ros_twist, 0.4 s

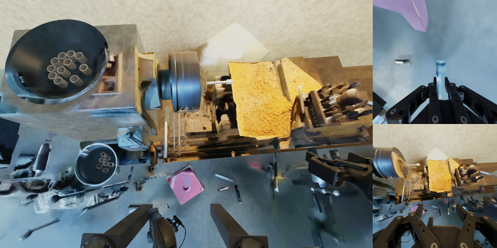R 376 -375 1265, 45 -3 -89, -2 -100 3, 88. L -97 80 36, 0 0 -100, -68 -74 0, 24. Camera 343 -60 1646, 27 2 -96, 1 -100 -1

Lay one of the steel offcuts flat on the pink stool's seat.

right_twist: {linear: {x: 0.000, y: 0.000, z: 0.000}, angular: {x: 0.00, y: 0.00, z: 0.00}}
right_gripper: {position: 0.088}
left_twist: {linear: {x: 0.031, y: -0.046, z: 0.062}, angular: {x: 0.01, y: 0.00, z: -0.26}}
left_gripper: {position: 0.000}
